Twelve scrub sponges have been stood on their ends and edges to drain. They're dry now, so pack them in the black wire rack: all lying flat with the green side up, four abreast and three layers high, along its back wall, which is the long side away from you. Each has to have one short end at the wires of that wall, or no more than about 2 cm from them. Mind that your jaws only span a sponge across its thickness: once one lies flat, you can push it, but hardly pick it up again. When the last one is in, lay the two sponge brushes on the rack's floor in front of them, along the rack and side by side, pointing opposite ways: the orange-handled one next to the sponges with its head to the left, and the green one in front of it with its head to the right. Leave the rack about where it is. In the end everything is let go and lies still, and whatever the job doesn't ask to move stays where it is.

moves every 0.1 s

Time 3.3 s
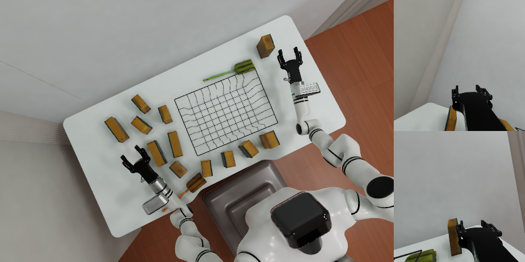C585 R594778362480501598597513520062e619733253 L435757256441471576581474553062e497733172

L503499499494504497500
L506498498487509494500
L506499489483511493500e476474417
L507501485482510494500
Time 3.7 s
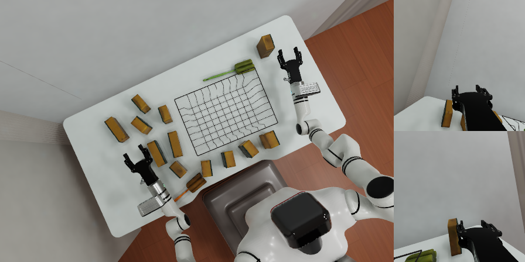C585 R594778362480501598597513520062e619733253 L439755257450488586585475546062e491727151

L510503488482510494500
L513503491483511494500
L514502491483510496500
L514502492483510497500
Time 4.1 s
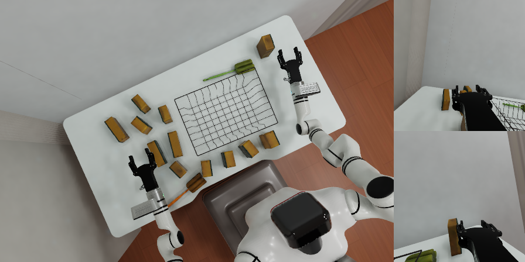C585 R594778362480501598597513520062e619733253 L445756254463513592590479539062e485714135

L517503493483510496500
L518503493482510496500
L521504493482510496500
L523505492482509496500
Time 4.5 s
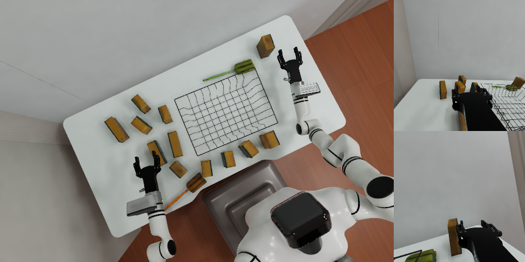C585 R594778362480501598597513520062e619733253 L452755252477537590594485530062e483707129

L527507492482508496500
L530510493482508496500
L525505495482509499500
L523501496482509500500
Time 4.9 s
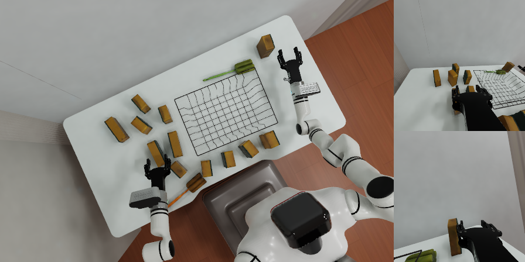C585 R594778362480501598597513520062e619733253 L463758249489561579596486524062e483710132

L523500495481508501500
L523500495481507501500
L522500496481507502500
L523500496481506502500
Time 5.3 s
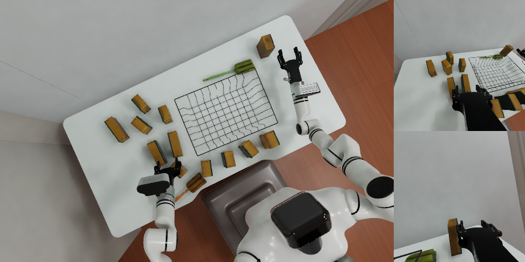C585 R594778362480501598597513520062e619733253 L473760246496581559598491520062e469705146

L524498497482506502500
L524498498482506501500
L524498498481504501500
L525498498481504501500
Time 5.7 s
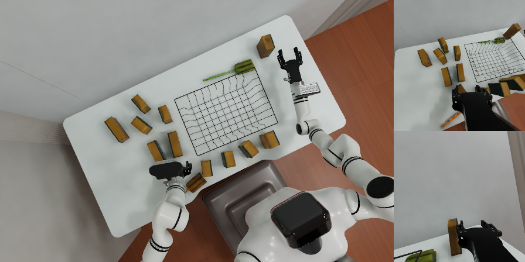C585 R594778362480501598597513520062e619733253 L483761243498594533599496517062e461698171

L528498500482504500500
L530499498482503499500
L533500497482503499500
L533501497482502499500
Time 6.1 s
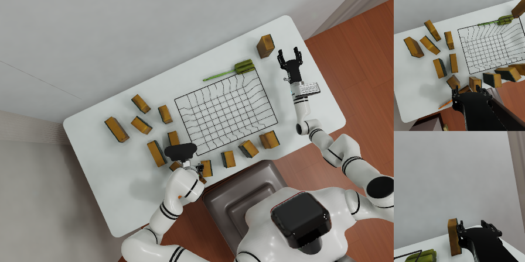C585 R594778362480501598597513520062e619733253 L494762240499600506599500515062e463694194

L522500499489502499500
L518501500497502499500
L517504496
L518505497
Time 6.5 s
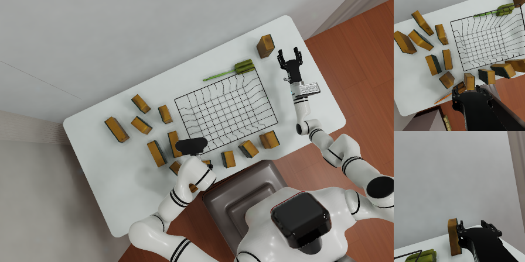C585 R594778362480501598597513520062e619733253 L502763239500600500599500514062e468694202

L514504498
L512503498e502497506
L510502498e501496505
L508500500
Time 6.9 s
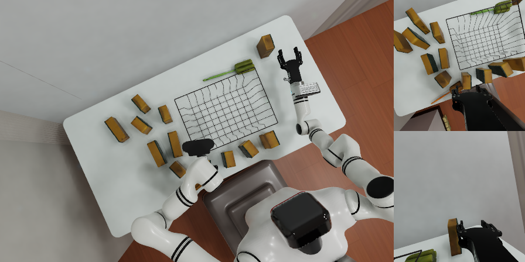C585 R594778362480501598597513520062e619733253 L506764238500600500599500514062e469694204

L507501499
L508502499
L508502499
L505501499
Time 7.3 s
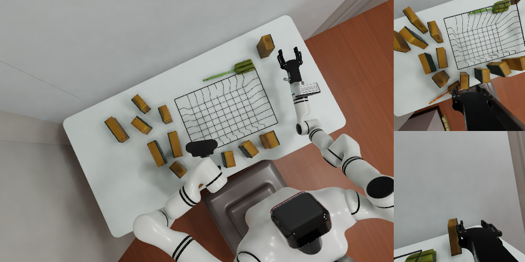C585 R594778362480501598597513520062e619734252 L509764238500600500599500514062e470694205

L502501500
hold
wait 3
R499498496493496501500 L500515499500499500500
R498497492487492502500 L500530498500498500500
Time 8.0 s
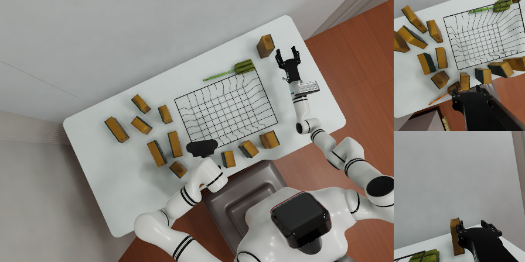C585 R591777362476506597596515523062e625734249 L509769238499600500599501514062e470696205

R508497490489494501500e551504468 L502521497
R512500485488494500500e542498474 L503517499
R504501483485491500500 L501523501500498500500
R502498480485490499500 L501525499
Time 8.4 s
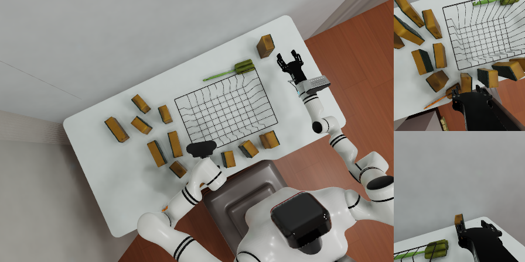C585 R591776356464523590593521531062e643734238 L509778238499600500599501516062e471701202

R503499478485490499500 L502521500
R500499475485489498500 L502517500500500499494
R501498475485489497500 L502515499500500499494
R499497473486489496500 L501509499500500500488
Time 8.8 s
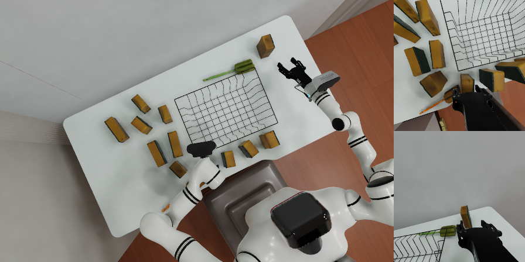C585 R590775346451543576587527541062e653730235 L509784237500600500599500516056e472705201

R498498471486489494500 L501503500500500500488
R497497470486489492500 L501500501500500499488
R497496469487490491500 L501500501500500499488
R496495468488491489500 L500500500501500500488
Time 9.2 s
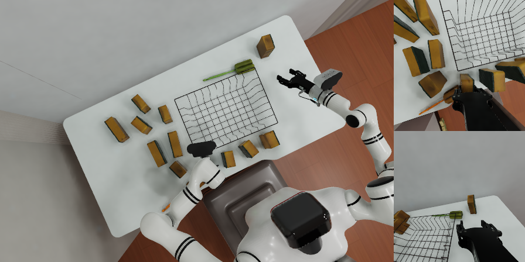C585 R588774332447562558584528547062e659724238 L509785237500600500599500516038e473705200

R495495467488491488500 L500500500501500500488
R494494468488493487500 L500500500500499500488
R495494468488494487500 L500500500500499500488
R494495472491495488500 L500484501502496499488
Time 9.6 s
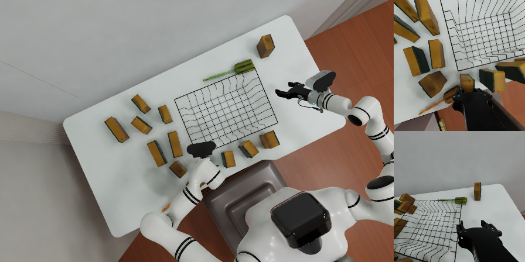C585 R586773318455580540584523549062e661719249 L510784238501600501598499518027e472704200

R495496476492497489500 L500470502504492498488
R494496478493497490500 L497465502504491498494
R494495476492498489500 L497465503505489498494e488482497
R493495471491499488500 L497465506506487498494e488481497
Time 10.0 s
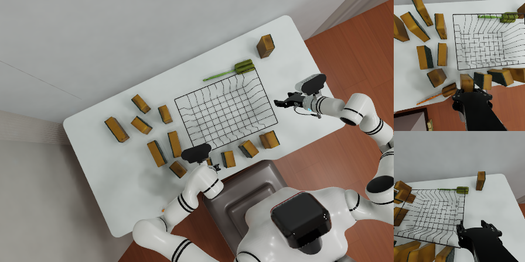C585 R585772307468591527587516547062e655716261 L510769239504600508594493533027e468699199

R493494480494498491500 L496476505505491499504
R493494479493499491500 L496480506505490498500
R494496470490502488500 L498476508506485496500
R492496480494499492500 L497485505504491498500
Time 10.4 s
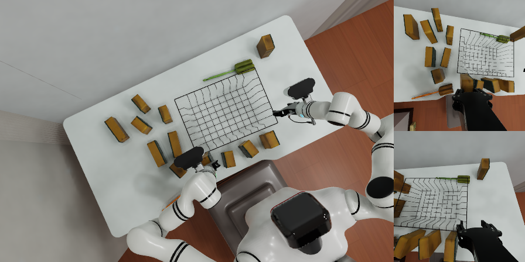C585 R583771297482597516589509544062e644712272 L509760243507598517587486548027e466696197

R491496480494500493500 L497490505504491499500
R494497470490503489500 L498486509506486497500
R492496477493500493500e475487517 L498489507505491498500
R491497478495500495500e482486513 L497493506504492498500
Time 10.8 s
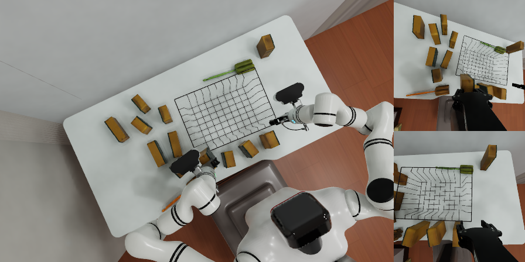C585 R581770287494600506591504541062e633709278 L509755246507597525578479559027e465695196

R495497472494503493500 L498491509505488497500
R493496473495501494500 L498492509505489498500
R492499471497499498500e485492507 L499494508504491498500
R492502467e490492506 L499495509505490498500
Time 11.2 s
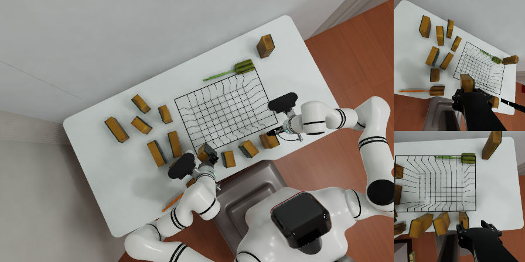C585 R578770274500600499593500537062e626707281 L508752250506594533567472569027e465696195

R492501466 L499495509505489498500
R494500480 L499497505503494498500
R497500492e497489506 L499497508504491498500
Re502484508 L499496514507485496500
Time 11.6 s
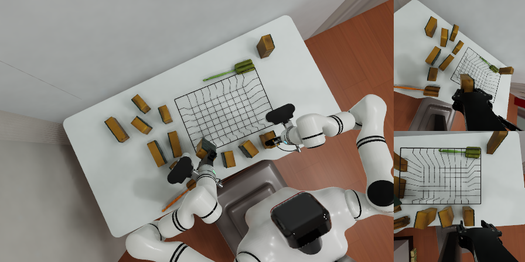C585 R577770267500600499592501539062e624705282 L508750254504592540554465576027e466698195

R500498503 L500497516508485496500e503507500
R500499502 L500499516508484496500e504508501
L500500517508484496500
Re500489505 L500501517508484495500
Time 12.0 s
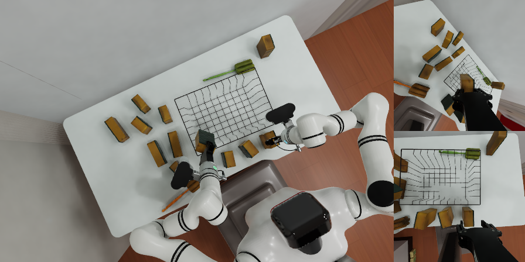C585 R577770267500600499592501539062e624703283 L507749261498586551532453582027e468701196

Re500488506 L500503517508484495500
R500499502 L500504518508484496500
L500505518508484496500
L500506518508484495500
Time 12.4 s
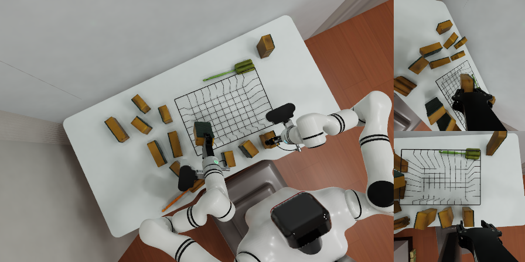C585 R577770267500600500592501539062e625701284 L506751268490580559509442581027e474708198

L500509519507483495500
L501510520507483495500
Re499492503 L502511521508484495500
Re499493503 L501513521508484495500
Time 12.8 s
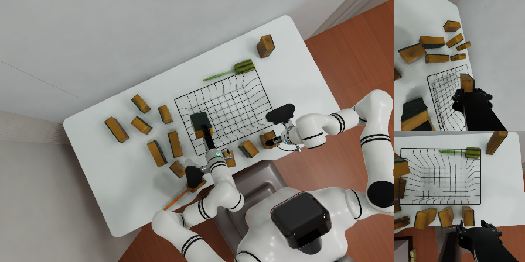C585 R577770267500600499592501539062e625700284 L505755277479574564485433573027e481715200

R500499502 L501518523507486496500
L501520524506489497500
L502514517504493497500
L502514511501498498500
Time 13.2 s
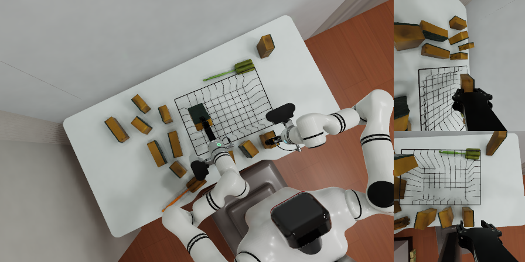C585 R577770268499600500592501539062e625699284 L505762285473571565473429565027e488720200

L501516510
L500515508
L501511506e498496504
L501509505e497495505
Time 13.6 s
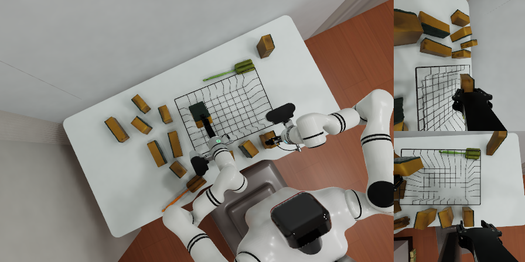C585 R577770268499600500592501539062e625699284 L505768288474571565473430566027e488720200

L499506506
L499506505
L500505504
L502506504
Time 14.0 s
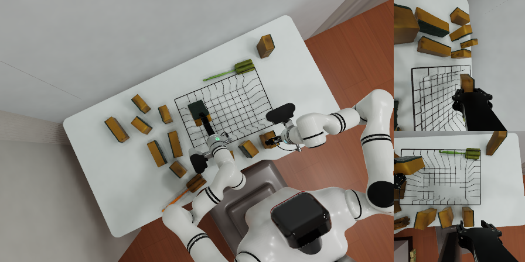C585 R577770268500600500592501539062e625699284 L504771290473571565473430566027e487719201

L502506504
L502504502e497494505
Le496494505
L499498502
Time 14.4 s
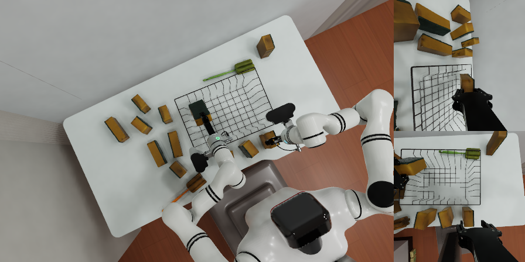C585 R577770268500600500592501539062e625699284 L505772290474571565473430566027e487718202

L499498501
hold
hold
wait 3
R499513500 L500514503
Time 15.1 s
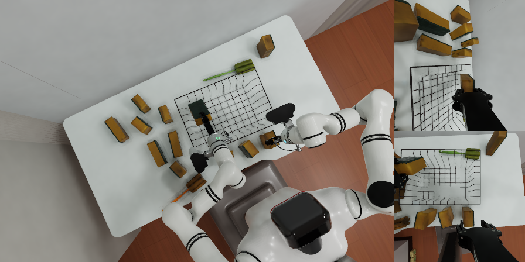C585 R577771268500600500592500539062e625700284 L504773291473571566473429565027e487718202

R499527499 L499527507
R500529498 L500530505
R500525498 L501526503
R500520499500501500494 L502521501
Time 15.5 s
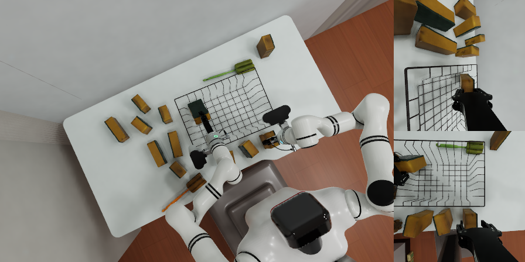C585 R577781268500600500592500539061e627705282 L504784293473571565473429565027e489721201

R500516498500501500494 L502517500
R499508498500500500488 L502509500501501500518
R500503498499500500488 L501503500501500500518e498497502
R500501500500500500488 L501500500500500500512e497496504
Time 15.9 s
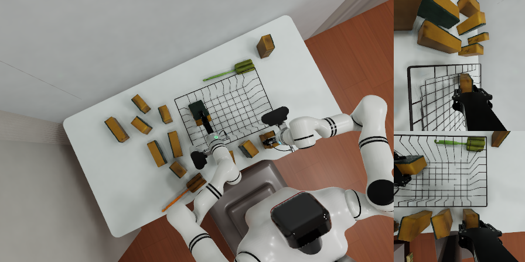C585 R576784268500600500592500538047e627707281 L504787293474570566473429565043e490721200

R500500500500500500488 L499499501
R500500500500500500488 L498500500
R500500499500500500488
R500500499500500500488
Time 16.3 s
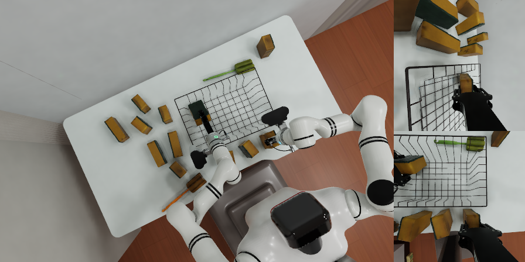C585 R577784267500600500592500538032e627707281 L504787293474570566474429565044e489721201

R500500500500500500488
R500500500500500500488
R500500500500500500488
R500500500500500500494
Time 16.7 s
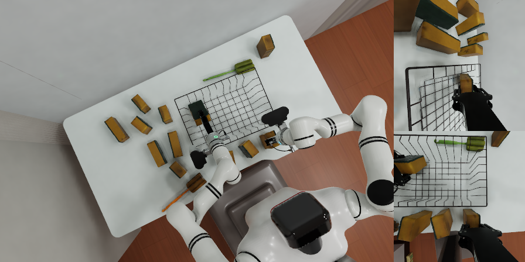C585 R577784267500600500592500538027e627707281 L504787293474570566474429565044e489721200

R500500500500500500494
R500500500500500500494 L502506497500500500519
R500500500500500500504 L504512493500500500519
L506516490500500499511
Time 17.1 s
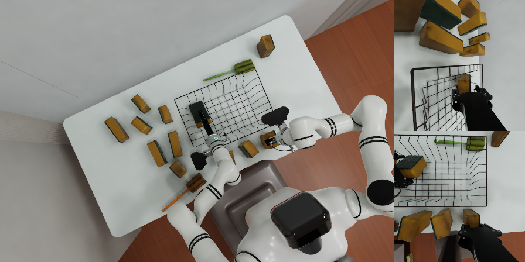C585 R577784267500600500592500538027e627706281 L504790291473570566474429565061e490722199

L506516491
R499485499 L505513491
R499470499 L505510491e500500500
R498464500 L505509492e499499501
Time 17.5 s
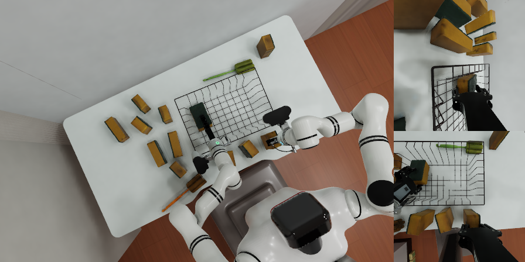C585 R576777267500600499593500538027e625704282 L506795287474571566473429565061e491724197

R499478501 L501503497
R495478500 L502501495
R492470499 L505501491
R489465500 L504502488
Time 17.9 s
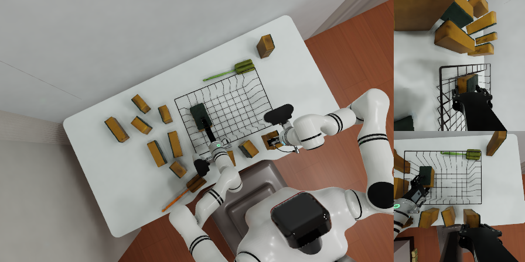C585 R574766266500600499593500538027e620697285 L507796285474570566473429565061e490724197

R493476501e489475508 L503501492
R486484507504494499500e482473507 L499500503e498494508
R478484514506489498500 L495498512e497491514
R476488515508485497500 L493496517
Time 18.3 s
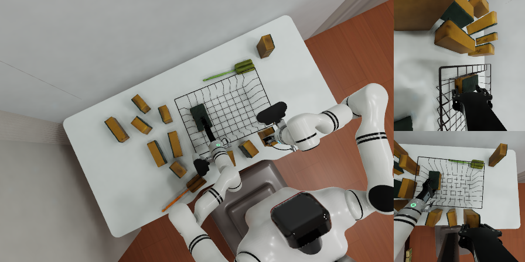C585 R568759270502600505588496548027e612688287 L506796286474571566473429565061e490722198

R481495513510484496500 L494496517
R483498512509484497500 L500484504
R485499512508484497500e481486497 L505472491
R490500508506490498500e487487498 L504477489
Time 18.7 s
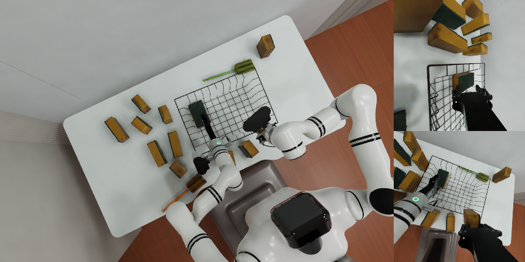C585 R562758274505598517575485564027e603684286 L507789287474570566473429565061e487720200

R488500509506490499500 L499476493498501501500
R488501512507487498500 L498469494497503502500
R489501509506490498500 L498471497498503502500
R488502511507488497500 L488479492494508504500
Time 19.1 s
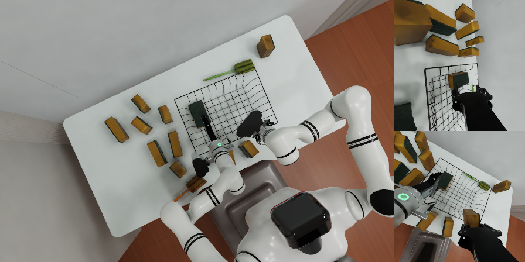C585 R558759279504596527563476574027e598682285 L507778284476573564479432570061e482715202

R485503514509484497500 L480481488491513506500
R484503514509484497500 L468483487491513507500
R485504514509485497500 L466487487492513506500
R489503510506490498500 L473492491495508504500
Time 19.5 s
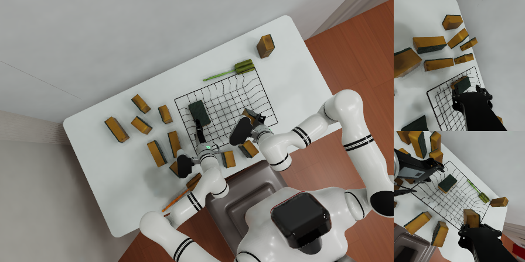C585 R553761285502592539545464582027e594681283 L497773279481579559498440580061e470702199

R490503509505490498500 L472494492496507504500
R489503512507488498500 L471495488494510505500
R490503510506490498500 L468494489495508505500
R490503509506489498500 L469495490496508505500
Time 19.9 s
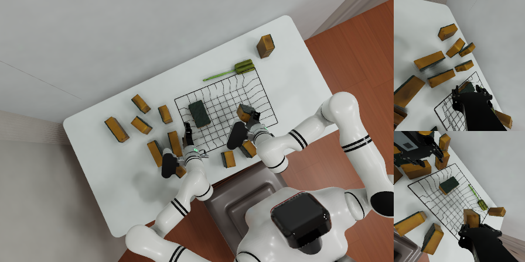C585 R549762289498588547530456585027e592681282 L486771275484582555514446583061e463692193

R489504511506488498500 L466497489495510506500
R490504510506489498500 L465498488495509506500
R490504511506490498500 L465498490496508506500e491483480
R489505511506488498500 L464499489496509506500e492485480
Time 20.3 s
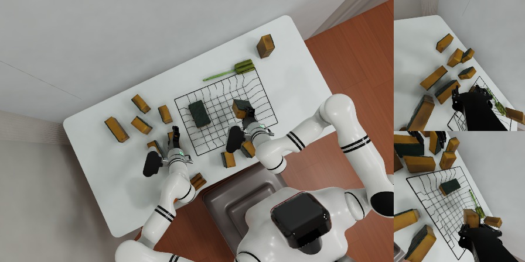C585 R545764294493584554514448584027e591682282 L473770271485584552532454583061e458684186

R490505511506489498500 L465501488497507506500
R491505510506489498500 L464501489497507507500
R491506510507488497500 L465503489497509508500
R492506510506489497500 L465502490498508507500
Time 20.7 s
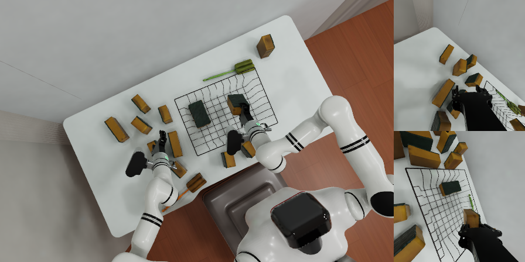C585 R541766298486579560498440580027e591683282 L459771267483584551548462579061e456678180

R492507509506489498500 L465504490498508508500
R492507510506489498500 L464504491498508509500
R494508507505489497500 L468505492498507508500
R494509507506489498500e509518502 L468507493498507509500
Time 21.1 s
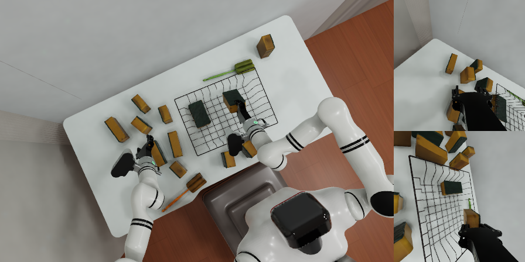C585 R538769303479574564483433572027e591684282 L445773264478583550562472574061e455675177

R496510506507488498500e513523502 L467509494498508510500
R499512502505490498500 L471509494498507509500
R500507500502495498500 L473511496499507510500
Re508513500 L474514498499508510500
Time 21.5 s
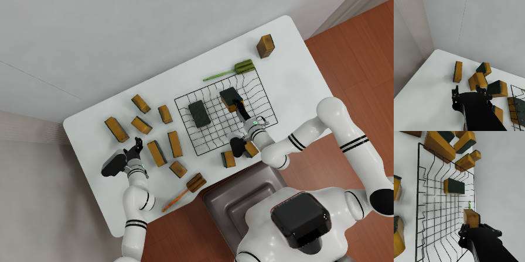C585 R537771304473571565473429565027e595690282 L431776262471581552573484567061e455677177

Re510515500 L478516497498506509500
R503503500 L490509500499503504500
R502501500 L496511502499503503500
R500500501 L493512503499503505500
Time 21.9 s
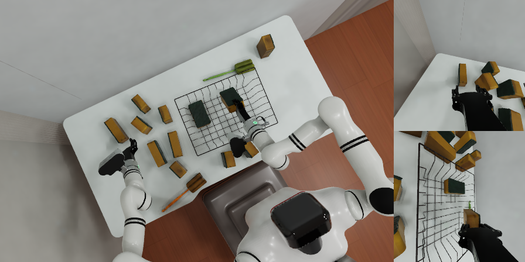C585 R537772303474571565473430566027e597694282 L425780262466579552577492563061e456681178

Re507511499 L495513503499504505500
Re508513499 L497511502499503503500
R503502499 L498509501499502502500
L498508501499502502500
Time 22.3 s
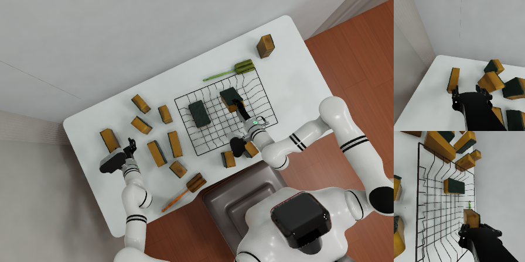C585 R537772304474571565473430566027e598696282 L423784263464578552580496560061e457685179

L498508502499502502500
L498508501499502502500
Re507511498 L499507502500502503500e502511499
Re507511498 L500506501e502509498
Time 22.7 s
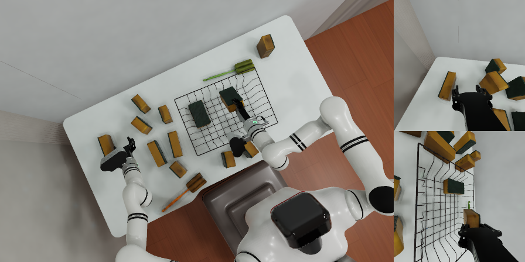C585 R537772304473571565473429565027e599697281 L421786264462576553581500558061e457688179

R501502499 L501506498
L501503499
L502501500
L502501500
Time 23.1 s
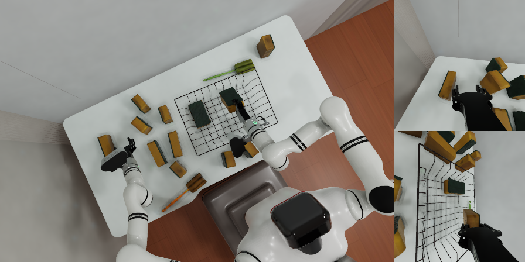C585 R537772303473571565473430566027e599698281 L421786264462576553581500558061e458689179

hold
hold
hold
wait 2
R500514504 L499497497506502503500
